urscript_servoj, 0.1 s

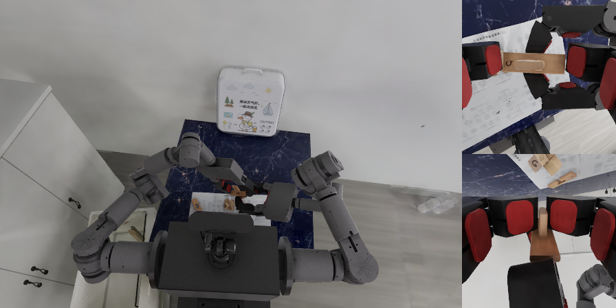R joints 8 111 50 106 -63 -105 -157, 366 -42 127, 26 87 -43, -93 34 12, 1. L joints -153 -107 147 -88 -58 101 -71, 370 -60 173, -1 -42 -91, -31 -86 40, 70. Camera -156 -29 1333, 54 2 -84, 4 -100 1
servoj([0.1352, 1.9340, 0.8657, 1.8466, -1.0941, -1.8308, -2.7441]) # right
rq_move(252) # right
servoj([-2.6630, -1.8597, 2.5577, -1.5344, -1.0138, 1.7598, -1.2327]) # left
rq_move(87) # left

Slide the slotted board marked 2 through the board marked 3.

servoj([0.1463, 1.9407, 0.8727, 1.8569, -1.0907, -1.8299, -2.7429]) # right
rq_move(255) # right
servoj([-2.6631, -1.8622, 2.5588, -1.5302, -1.0139, 1.7600, -1.2356]) # left
rq_move(115) # left
